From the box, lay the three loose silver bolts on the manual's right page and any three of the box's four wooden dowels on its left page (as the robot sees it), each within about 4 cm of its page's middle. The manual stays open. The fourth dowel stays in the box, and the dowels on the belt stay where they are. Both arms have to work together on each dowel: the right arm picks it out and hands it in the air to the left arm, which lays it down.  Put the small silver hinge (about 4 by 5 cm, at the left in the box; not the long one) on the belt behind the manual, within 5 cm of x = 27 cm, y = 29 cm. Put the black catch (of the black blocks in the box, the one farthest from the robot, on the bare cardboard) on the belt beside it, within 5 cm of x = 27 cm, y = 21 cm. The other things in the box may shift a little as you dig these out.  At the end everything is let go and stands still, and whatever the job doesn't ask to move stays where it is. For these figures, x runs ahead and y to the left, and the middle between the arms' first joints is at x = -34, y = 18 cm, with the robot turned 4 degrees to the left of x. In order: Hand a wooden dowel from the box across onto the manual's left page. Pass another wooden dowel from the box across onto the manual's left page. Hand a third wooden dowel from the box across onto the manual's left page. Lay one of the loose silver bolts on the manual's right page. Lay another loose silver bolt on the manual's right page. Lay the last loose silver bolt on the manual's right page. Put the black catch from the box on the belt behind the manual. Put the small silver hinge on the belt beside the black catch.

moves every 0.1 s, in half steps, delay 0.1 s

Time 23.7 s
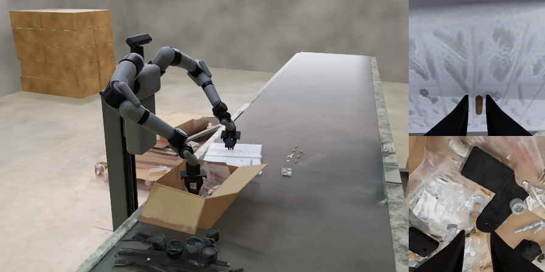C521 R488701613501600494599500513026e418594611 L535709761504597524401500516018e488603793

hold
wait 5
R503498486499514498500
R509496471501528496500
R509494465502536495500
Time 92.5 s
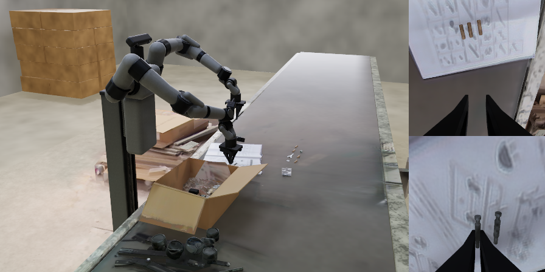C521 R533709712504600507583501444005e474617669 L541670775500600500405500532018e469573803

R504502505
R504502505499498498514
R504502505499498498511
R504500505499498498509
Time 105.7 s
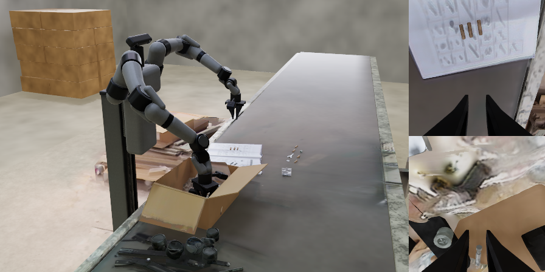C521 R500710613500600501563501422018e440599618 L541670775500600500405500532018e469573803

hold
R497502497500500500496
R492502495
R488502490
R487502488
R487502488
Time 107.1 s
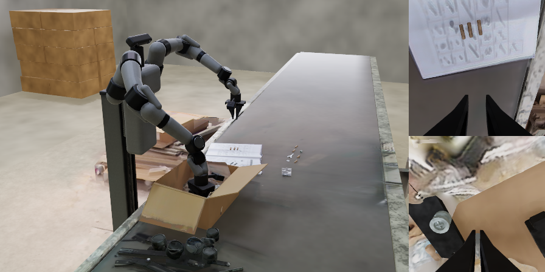C521 R496710610501600501564500423004e437598617 L541670775500600500405500532018e469573803

R496502495
R497500497
R502498499
R508496504
R512486504
R514474503
R517458505
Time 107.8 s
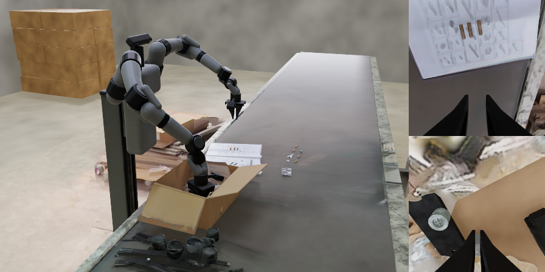C521 R496709610501600500563499423005e437597617 L541670775500600500405500532018e469573803

R516448509
R510466509
R501484504
R498496507
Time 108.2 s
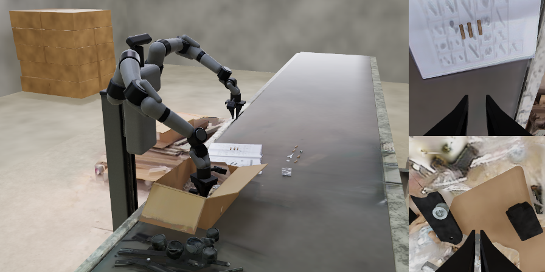C521 R499703610502600499565497424005e436593617 L541670775500600500405500532018e469573803

R500498511
R502498510
R502496510
R503496508
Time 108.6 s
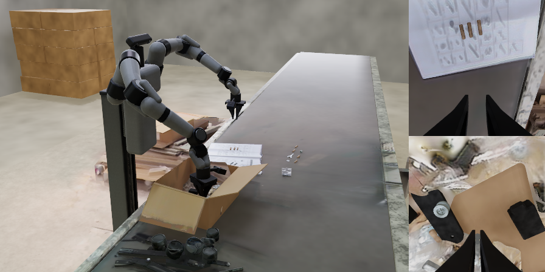C521 R498703610502600499564498423005e436593617 L541670775500600500405500532018e469573803

R502498506
hold
hold
R503472508
R504444511
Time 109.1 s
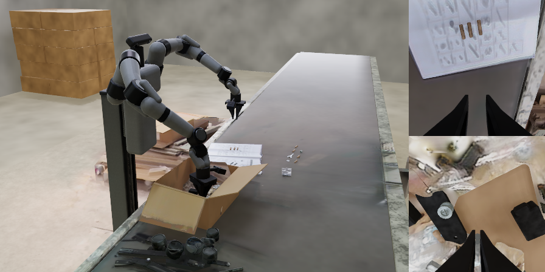C521 R498702611501600500564500423005e436592617 L541670775500600500405500532018e469573803

R519418534499496498496
R521414552499494498496
R526420578503492497496
R529426585503492497496
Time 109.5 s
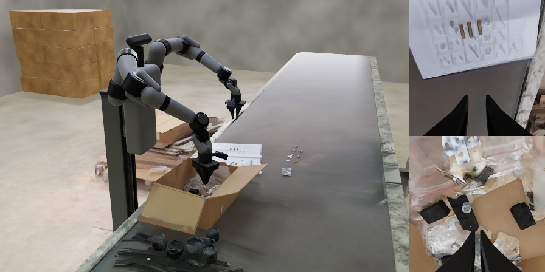C521 R501687620501600501566500425005e435585618 L541670775500600500405500532018e469573803

R531428585501492496496
R540426592500488494496
R537448584500490494496
R531470574499492496496
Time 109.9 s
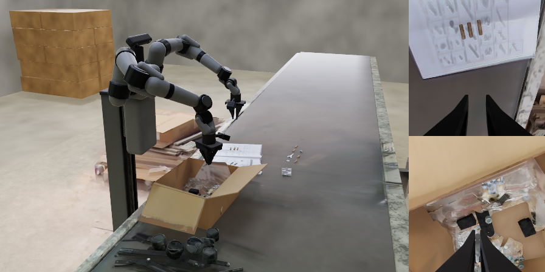C521 R505674637502600504569501428005e437579620 L541670775500600500405500532018e469573803

R523486570499492498496
R518492549501494497496e521516505
R523500551501494496496e525526504
R519514557
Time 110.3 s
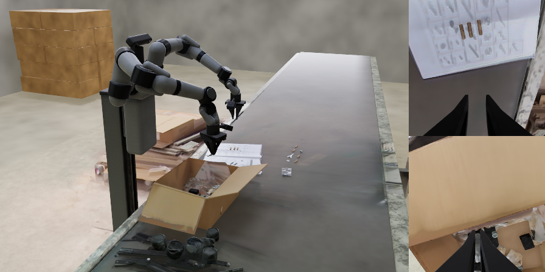C521 R509670650503600505572501431005e443580623 L541670775500600500405500532018e469573803

R522518573499494498496
R519510557503494497496
R520514544501496497496
R524520549499498496496
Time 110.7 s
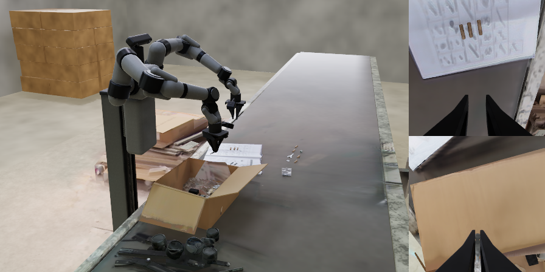C521 R512673661503600505575501434005e449586626 L541670775500600500405500532018e469573803

R527524569501494497496
R518516555502494499496
R520516544499498498496
R527520550499498496496
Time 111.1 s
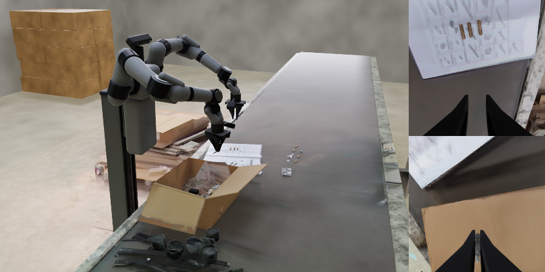C521 R515676672503600506577501436005e456591630 L541670775500600500405500532018e469573803

R527526567501496497496e541522543
R516518556e530508536
R522514549501496496496
R528518554500496494496
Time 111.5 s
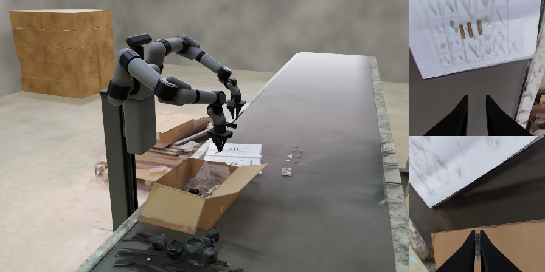C521 R518680683503600507578502438005e462595636 L541670775500600500405500532018e469573803

R530524566501494496496
R520518554501494497496
R522516549501496496496
R526520554501496496496
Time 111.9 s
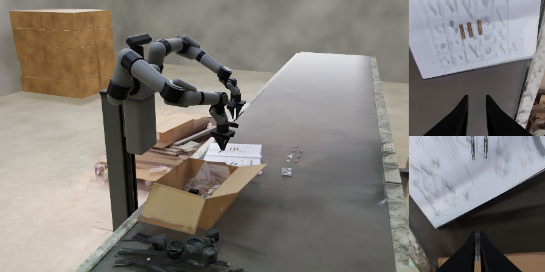C521 R522684694504600508580502440005e468599644 L541670775500600500405500532018e469573803

R531526561499496496496e529514562
R520514554501494496496e522502547
R519516553501494496496
R523522558501496497496
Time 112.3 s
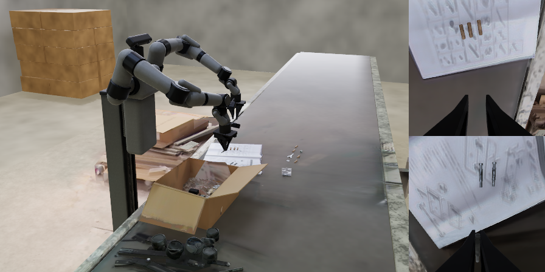C521 R525688704505600509582501442005e472602653 L541670775500600500405500532018e469573803

R528532564501494496496
R511522553503494497496
R510534539
R517548528
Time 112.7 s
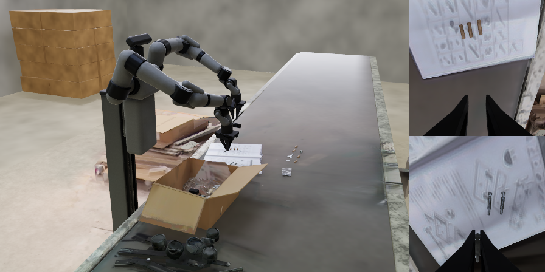C521 R529692714506599510583501445005e475605662 L541670775500600500405500532018e469573803

R512552521
R507540530
R507534525
R506532511
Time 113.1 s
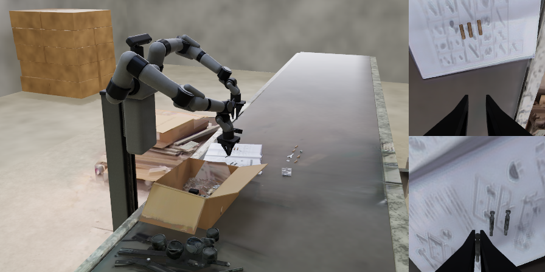C521 R530701718506599509583500444005e476610668 L541670775500600500405500532018e469573803

R505528507
R507520508
R505512507
R506510504
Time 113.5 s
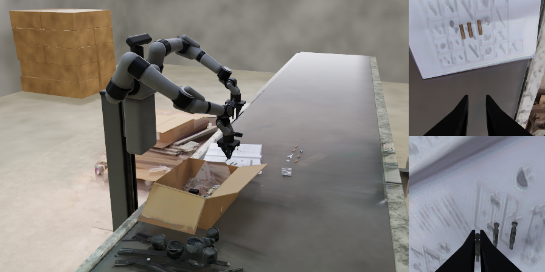C521 R531706719506599509583501444005e475613672 L541670775500600500405500532018e469573803

R506512500
R504514501
R504516501
R505514502
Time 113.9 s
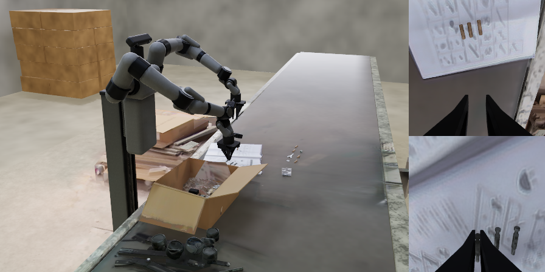C521 R531708719506599509583501444005e475614673 L541670775500600500405500532018e469573803

R505512502
R505506502
R504504501
R504502501499498498514
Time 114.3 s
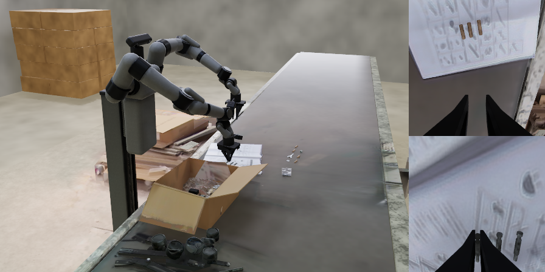C521 R531709720506599510583501444005e475614674 L541670775500600500405500532018e469573803

R504502501499498498511
R506502500499498498509
hold
hold
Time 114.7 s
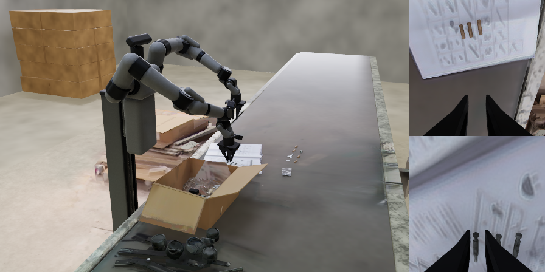C521 R531709720506599509583500444015e475614674 L541670775500600500405500532018e469573803

hold
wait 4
R499480496
R498460494
R495428481
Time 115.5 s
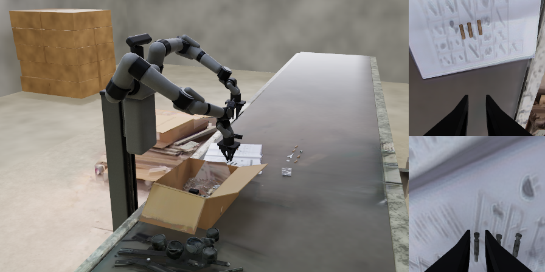C521 R531708721506599510584501446015e475613673 L541670775500600500405500532018e469573803

R499408456
R495414423493492498500
R491426405490480497500
R485448406489476498508
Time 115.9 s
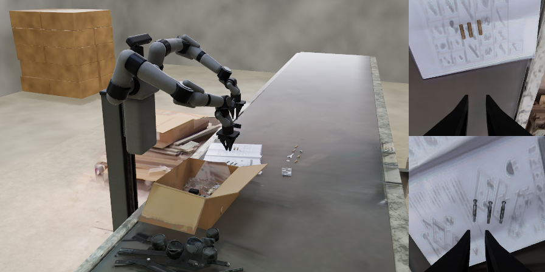C521 R529692714505599510587500451015e475603662 L541670775500600500405500532018e469573803

R491460412490478495508
R489466423492476496505
R489466423492476496505
R491464422492476496505
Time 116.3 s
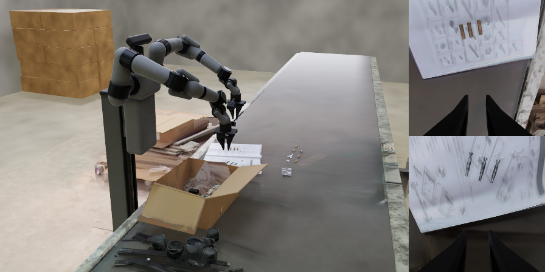C521 R525685699505600505594497467023e470590652 L541670775500600500405500532018e469573803

R490464425492476496500
R488464426492476496506e460450459
R488464426492476496505e456454461
R485466424493478498500
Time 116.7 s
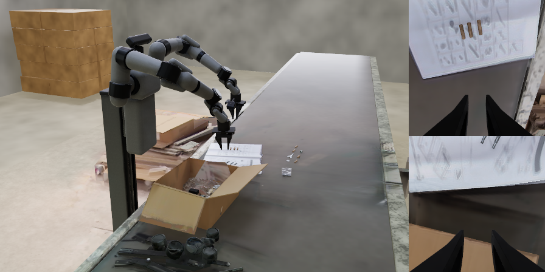C521 R523679685507600502599493486030e463579645 L541670775500600500405500532018e469573803

R485468424493478498505
R487464428492476496505
R485464429492476496500
R485466429493476498506
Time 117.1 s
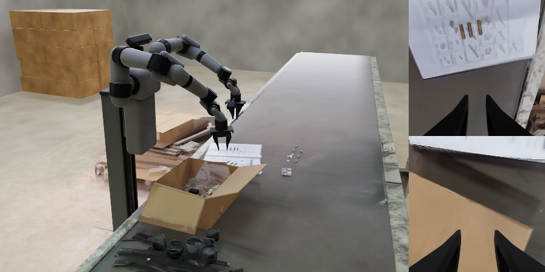C521 R520674671508600498600492504035e454571639 L541670775500600500405500532018e469573803

R486466426493476498506
R487468428492478496500
R487474428494478496505
R487478428495476498505
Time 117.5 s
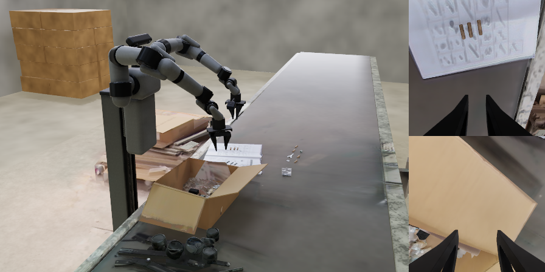C521 R517669657510599495597491523041e445565636 L541670775500600500405500532018e469573803

R489482423493478498500
R493490417492478496506e463500475
R492500420492476496505e469508473
R488508428495480498500
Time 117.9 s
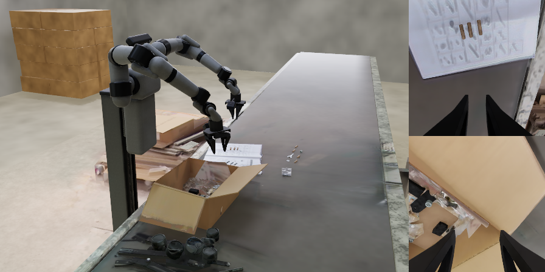C521 R515667643512599492590492542047e439563632 L541670775500600500405500532018e469573803

R491520435494480496505
R492532437494476496505
R487542441497478497500
R488542443497478497500
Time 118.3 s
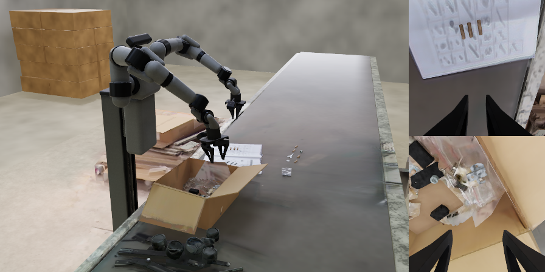C521 R513672630515598489582494557052e437566629 L541670775500600500405500532018e469573803

R490542442495476498500
R490544442495476498500
R488546445497476497500
R488546449497476497500
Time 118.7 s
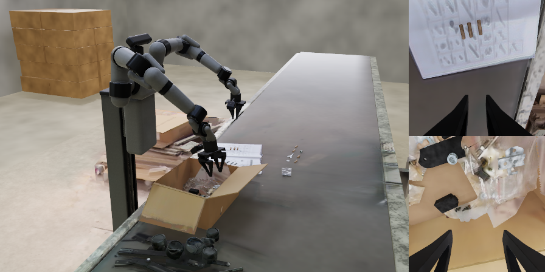C521 R510680617518597487571496571052e438571627 L541670775500600500405500532018e469573803

R490546450497476497500
R494548455497474497514e510542486
R495548462495476498514e508542486
R493544470499482498508
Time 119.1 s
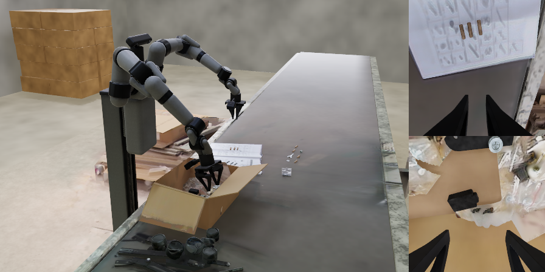C521 R508690606522597486556500583062e441578625 L541670775500600500405500532018e469573803

R497530475499488498500
R504526488501494497500
R509526501
R509526501
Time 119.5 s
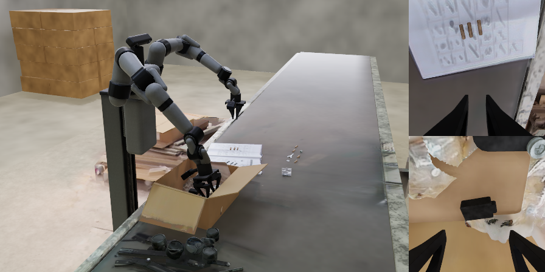C521 R506697601522596486550501586066e442584624 L541670775500600500405500532018e469573803

R511518500
R513512500
R511508502
R511508502
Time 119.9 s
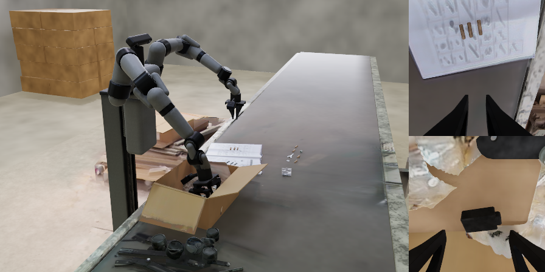C521 R506701600522597486550501587066e444587624 L541670775500600500405500532018e469573803

R513506502
R513508500
R511506500
R510502503
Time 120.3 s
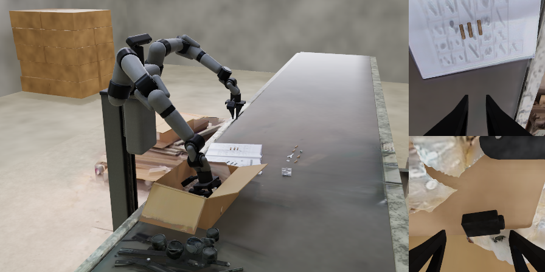C521 R506703599522597486550501587066e445589624 L541670775500600500405500532018e469573803

R512498504
R514494503
R512494504
R510494505
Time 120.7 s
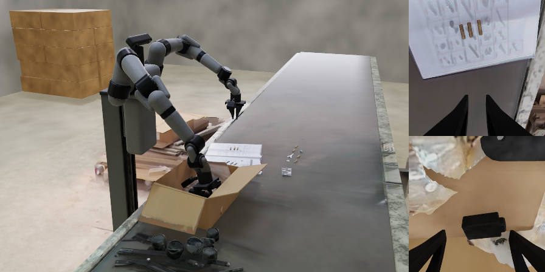C521 R506704599522597486550501587066e445590624 L541670775500600500405500532018e469573803

R510494505
R508496504
R505498502
hold
hold
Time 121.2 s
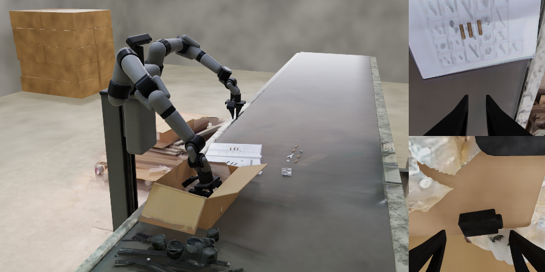C521 R507703599523596487550500587066e445590624 L541670775500600500405500532018e469573803

hold
R503510503500492500493
R504520505500482500493
R504526505500488500500
R499526503
R497520499
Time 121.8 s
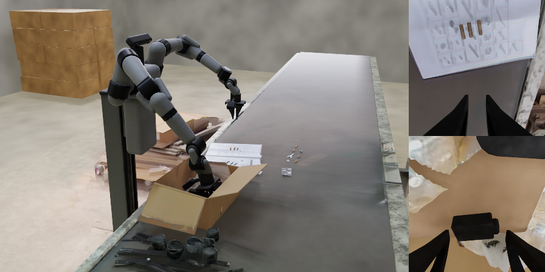C521 R509706600525596489544499590058e447592625 L541670775500600500405500532018e469573803

R501514497
R504508499
R502508499
R499506498498498501460
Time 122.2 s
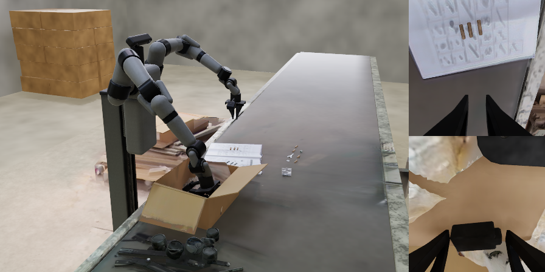C521 R509709600525596489544499590058e448594625 L541670775500600500405500532018e469573803

R499502498498500501460
R497502499499500503460
R497502499501500502460
R500502500500500500460
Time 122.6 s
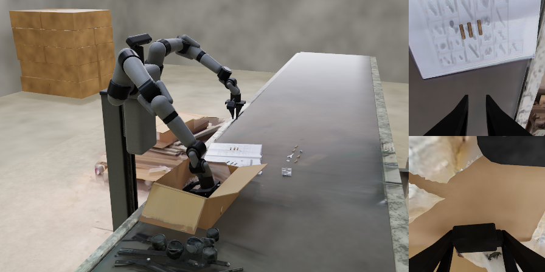C521 R509709600525596489543499590048e448595625 L541670775500600500405500532018e469573803

R494488500
R492472503
R495458504
R490452489
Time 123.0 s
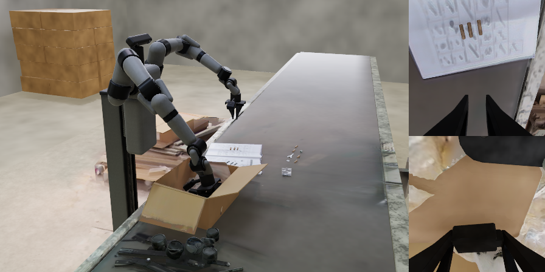C521 R510706603526596490542498591048e447593625 L541670775500600500405500532018e469573803

R490470489
R492490495
R492500496
R491502499
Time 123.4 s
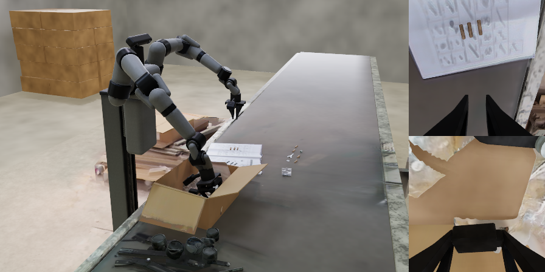C521 R510701601527596489542499591048e445588625 L541670775500600500405500532018e469573803

R491502499
R491502499
R492502496
R495502498
hold
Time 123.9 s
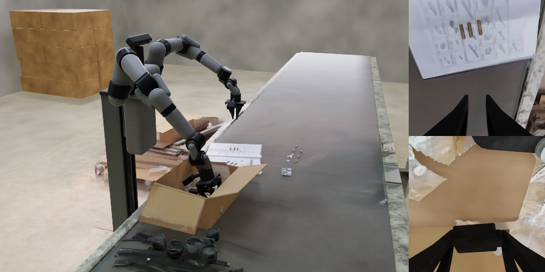C521 R509701601526596489543499590048e445588624 L541670775500600500405500532018e469573803

hold
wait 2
R498472507
R499446515
R522420537496506495490
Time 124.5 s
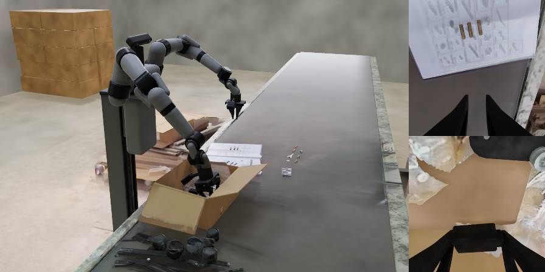C521 R507699603524596490543499590048e444586624 L541670775500600500405500532018e469573803

R541410553493512492490
R549414576494510489490
R553418574494510489490
R553418574494512489490
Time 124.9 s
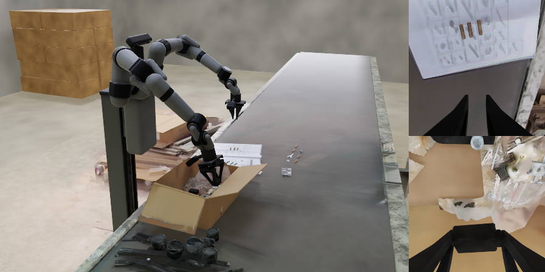C521 R512684615526595485549501587048e440574626 L541670775500600500405500532018e469573803

R557416575493512488490e491466512
R556432571494510489490e499478509
R547452559495508493490
R540464545494508494490
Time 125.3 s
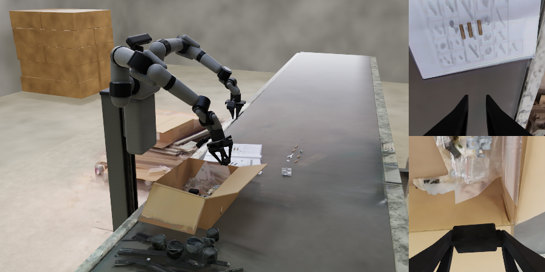C521 R522670629530593479556501583048e439568629 L541670775500600500405500532018e469573803

R529476538498504494490
R544484552500502494490
R553494547495506493490
R564498560495508493490
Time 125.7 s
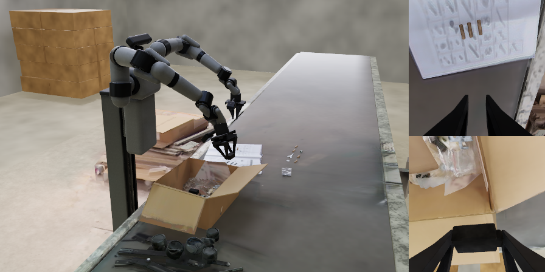C521 R527666636531592474561502579048e442568631 L541670775500600500405500532018e469573803

R541500543499504496490
R542512534498504494490
R550524533497508492490
R561530544495510493490
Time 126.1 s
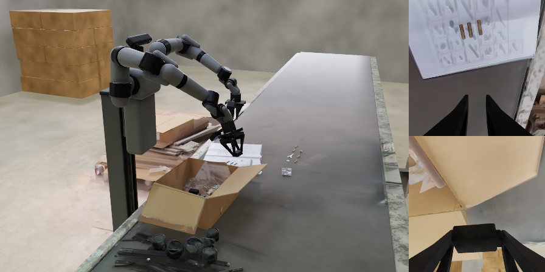C521 R536668643532590471564502576048e450571634 L541670775500600500405500532018e469573803

R542520544
R540526534499502496490e533540514
R548536527498506494490e538552516
R554548525495510493490
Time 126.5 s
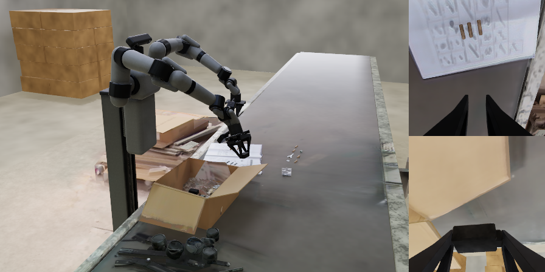C521 R544673650533589468568501574048e458578638 L541670775500600500405500532018e469573803

R533536533
R539530537498502494490
R551532528497506491490
R556544531495510491490
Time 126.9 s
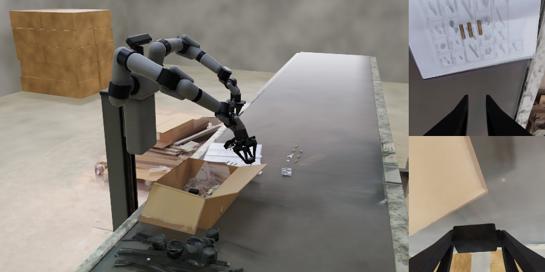C521 R551681654533587465571501570048e464587643 L541670775500600500405500532018e469573803

R533536537
R533534537499502496490
R541540532498504494490
R537546527498504494490
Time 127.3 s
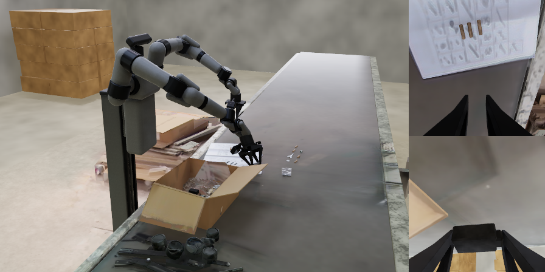C521 R558689659534586461574501567048e470597651 L541670775500600500405500532018e469573803

R524554538
R523548534
R520540525
R515528522
